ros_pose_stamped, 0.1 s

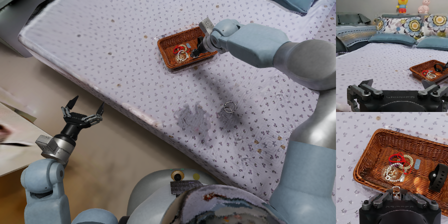R 704 -104 105, 35 26 -90, 61 -79 0, 15. L 419 318 264, 92 -29 -26, -29 -96 3, 104. Camera 123 46 926, 33 -2 -94, -5 -100 0
right_pose: {position: {x: 0.7038, y: -0.1041, z: 0.1048}, orientation: {x: -0.923, y: -0.312, z: -0.212, w: 0.071}}
right_gripper: {position: 0.0148}
left_pose: {position: {x: 0.4190, y: 0.3179, z: 0.2638}, orientation: {x: 0.787, y: -0.109, z: 0.599, w: 0.101}}
left_gripper: {position: 0.1036}

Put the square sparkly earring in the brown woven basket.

right_pose: {position: {x: 0.7357, y: -0.1143, z: 0.0951}, orientation: {x: -0.928, y: -0.293, z: -0.223, w: 0.065}}
right_gripper: {position: 0.0000}
